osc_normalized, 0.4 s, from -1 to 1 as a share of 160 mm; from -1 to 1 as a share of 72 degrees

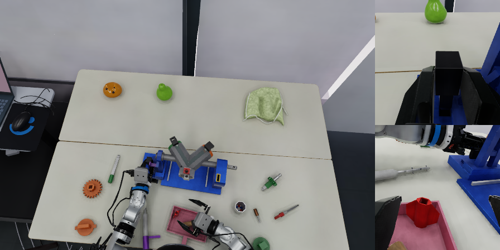R 229 -2 71, 46 87 -17, 88 -44 16, 81. L 413 155 72, 99 -10 -13, -10 -100 0, 20. Camera 39 -18 1109, 47 3 -88, 6 -100 0

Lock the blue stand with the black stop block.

[0.000, 0.000, 0.000, 0.000, 0.000, 0.000, -1.00, -0.007, 0.001, -0.059, 0.000, 0.000, 0.000, 1.00]
